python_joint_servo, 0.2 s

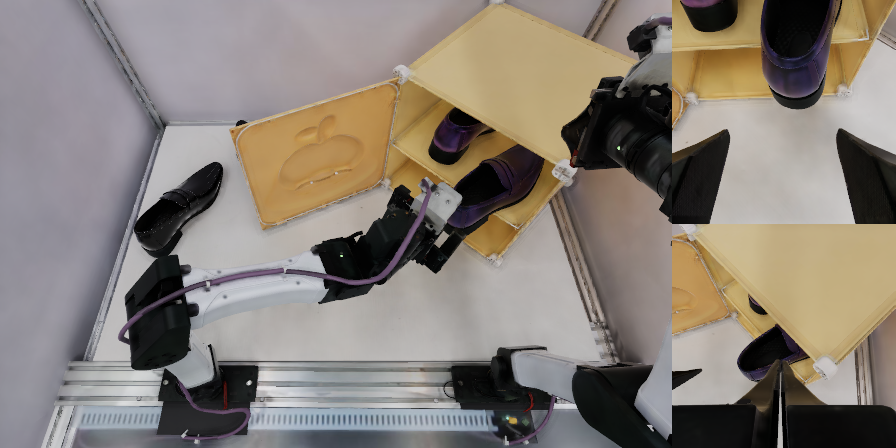R joints 4 72 124 -74 0 0, 255 -285 479, 93 7 -37, 8 -100 1, 0. L joints -69 97 74 4 -24 -4, 246 -143 239, 69 -66 -29, -70 -71 -5, 85. Camera -114 16 859, 51 3 -86, 1 -100 -3
right.servo_j([0.064, 1.259, 2.173, -1.294, -0.002, -0.005])
right.gripper.move(0.000)
left.servo_j([-1.198, 1.690, 1.295, 0.063, -0.424, -0.072])
left.gripper.move(0.085)

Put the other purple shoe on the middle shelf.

left.servo_j([-1.203, 1.654, 1.305, 0.087, -0.390, -0.078])
left.gripper.move(0.086)
